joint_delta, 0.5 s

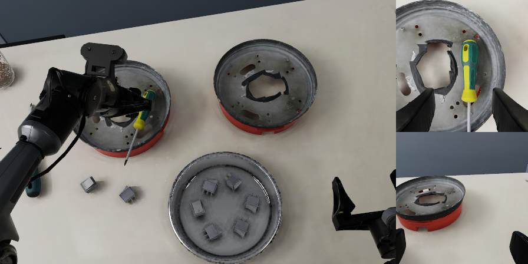R joints 0 1 0 3 19 0, 197 -303 188, 98 4 -20, 2 -100 -8, 100. L joints -18 107 -84 -1 44 -6, 427 118 175, 46 -19 -87, -31 -95 4, 53. Camera 14 -12 852, 43 -1 -90, -12 -99 -4

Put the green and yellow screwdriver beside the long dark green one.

L483643387522551494499
